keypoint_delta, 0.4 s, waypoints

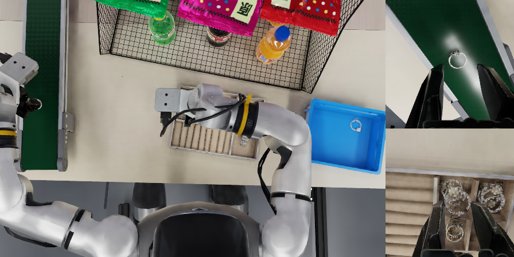R -6 825 119, -21 98 1, 10 1 100, 26. L -350 751 129, 7 99 11, 86 0 -50, 32. Camera 866, 0 100 9, 100 0 0

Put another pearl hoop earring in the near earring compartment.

R499505498501500512498500491 L499525497496499507500499495
